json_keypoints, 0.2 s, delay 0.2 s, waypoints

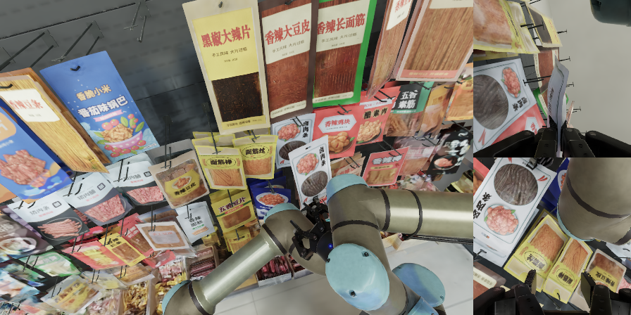R 190 -58 1220, 92 17 -35, -33 81 -48, 55. L 368 -197 1012, 33 -11 94, -93 -21 31, 4. Camera -123 92 1800, 71 -5 -70, -24 -96 -17
{"right": {"points": [79.3, -78.6, 1261.1, 202.4, -88.4, 1237.6, 177.7, -27.8, 1201.6]}, "left": {"points": [328.1, -184.2, 899.8, 356.9, -199.6, 1015.9, 379.5, -194.5, 1008.4]}}

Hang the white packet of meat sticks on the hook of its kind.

{"right": {"points": [79.2, -78.7, 1260.4, 202.2, -88.3, 1236.8, 177.6, -28.1, 1200.9]}, "left": {"points": [331.2, -190.9, 913.4, 364.1, -201.2, 1028.8, 382.5, -196.9, 1022.2]}}
